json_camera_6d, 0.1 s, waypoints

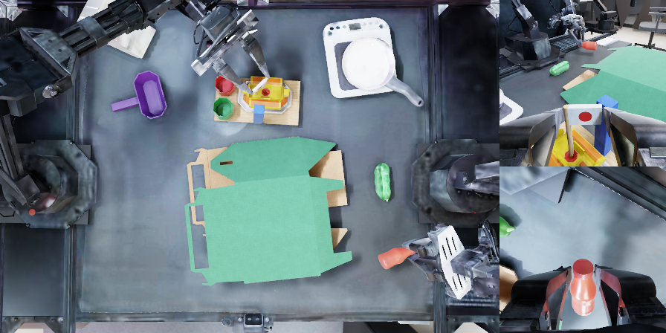R 353 184 789, -41 -5 91, 39 89 22, 23. L 14 -168 710, 66 71 24, -73 68 -1, 38. Camera 852, -1 -4 -100
{"right": {"position": [0.353, 0.184, 0.789], "rotation": [0.827, -0.444, 0.345, 0.387, 0.895, 0.223], "gripper": 0.023}, "left": {"position": [0.014, -0.168, 0.710], "rotation": [0.174, 0.167, -0.971, -0.731, 0.682, -0.013], "gripper": 0.038}}

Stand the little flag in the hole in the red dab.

{"right": {"position": [0.353, 0.184, 0.789], "rotation": [0.823, -0.443, 0.356, 0.389, 0.895, 0.217], "gripper": 0.007}, "left": {"position": [0.017, -0.170, 0.717], "rotation": [0.158, 0.168, -0.973, -0.731, 0.683, 0.000], "gripper": 0.028}}
